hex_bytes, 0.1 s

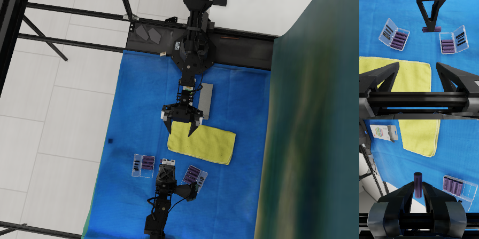R -52 1149 37, 4 76 65, -16 65 -74, 12. L -2 1092 155, -13 66 -74, -99 -1 16, 65. Camera 1302, 0 98 18, 100 0 0

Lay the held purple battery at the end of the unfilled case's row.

7308E88A36F97AC832E947ED8027957F87F77FA001
